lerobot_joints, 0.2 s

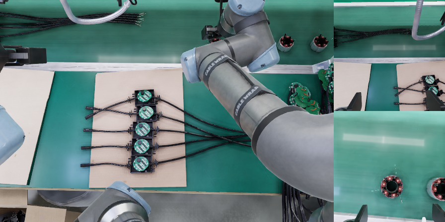R joints -70 -112 -108 -35 86 14, 645 -155 93, 28 2 -96, 9 -100 0, 87. L joints -43 -54 -109 -85 69 42, 381 300 438, 50 2 -86, 1 -100 -1, 88. Camera 78 -7 973, 34 3 -94, 2 -100 -2
{"right_j1.pos": -69.8, "right_j2.pos": -111.7, "right_j3.pos": -107.6, "right_j4.pos": -34.8, "right_j5.pos": 85.8, "right_j6.pos": 14.4, "right_grip.pos": 100, "left_j1.pos": -43.3, "left_j2.pos": -53.7, "left_j3.pos": -109.3, "left_j4.pos": -84.6, "left_j5.pos": 69.1, "left_j6.pos": 41.8, "left_grip.pos": 100}

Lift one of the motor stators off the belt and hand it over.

{"right_j1.pos": -69.7, "right_j2.pos": -115.5, "right_j3.pos": -104.3, "right_j4.pos": -35.8, "right_j5.pos": 86.1, "right_j6.pos": 14.6, "right_grip.pos": 100, "left_j1.pos": -43.3, "left_j2.pos": -53.7, "left_j3.pos": -109.3, "left_j4.pos": -84.6, "left_j5.pos": 69.1, "left_j6.pos": 41.8, "left_grip.pos": 100}
